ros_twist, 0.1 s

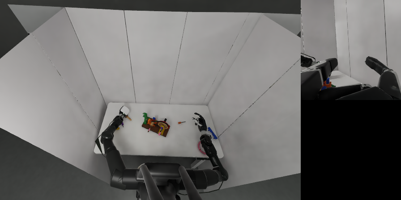R 502 -347 253, 52 78 34, 84 -53 -6, 46, tips -10 116 179, -8 185 179, -9 119 109, -35 125 113, -59 129 105. L 649 334 27, 24 36 -90, 83 -55 0, 30, tips 8 123 181, 8 176 179, 12 121 112, 39 124 115, 64 129 106. Camera -107 55 1200, 64 -1 -77, 1 -100 1

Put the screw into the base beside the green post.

right_twist: {linear: {x: 0.000, y: 0.000, z: 0.000}, angular: {x: 0.00, y: 0.00, z: 0.00}}
right_gripper: {position: 0.052}
right_thumb: {thumb_x: 0.000, thumb_y: 0.000, thumb_z: 0.000}
right_index: {index_x: 0.000, index_y: 0.000, index_z: 0.000}
right_middle: {middle_x: 0.000, middle_y: 0.000, middle_z: 0.000}
right_ring: {ring_x: 0.000, ring_y: 0.000, ring_z: 0.000}
right_little: {little_x: 0.000, little_y: 0.000, little_z: 0.000}
left_twist: {linear: {x: -0.003, y: 0.002, z: -0.017}, angular: {x: 0.00, y: 0.00, z: 0.00}}
left_gripper: {position: 0.036}
left_thumb: {thumb_x: 0.000, thumb_y: 0.000, thumb_z: 0.000}
left_index: {index_x: 0.000, index_y: 0.000, index_z: 0.000}
left_middle: {middle_x: 0.000, middle_y: 0.000, middle_z: 0.000}
left_ring: {ring_x: 0.000, ring_y: 0.000, ring_z: 0.000}
left_little: {little_x: 0.000, little_y: 0.000, little_z: 0.000}
